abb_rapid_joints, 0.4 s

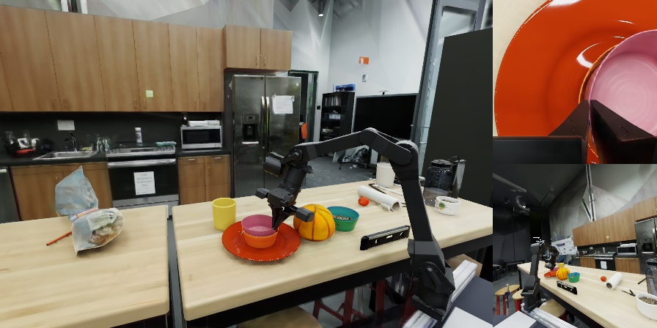R joints 17 109 88 -57 -19 -86, 369 174 79, 10 38 -92, 95 23 20, 1. Camera -121 651 444, 78 -58 -24, -60 -80 0
MoveAbsJ [17.5,108.7,88.4,-57.3,-19.1,-86.3], vmax, fine, tool0;
g_MoveTo 0.5;

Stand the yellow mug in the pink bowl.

MoveAbsJ [17.5,108.5,87.5,-56.5,-19.0,-85.9], vmax, fine, tool0;
g_MoveTo 35.1;
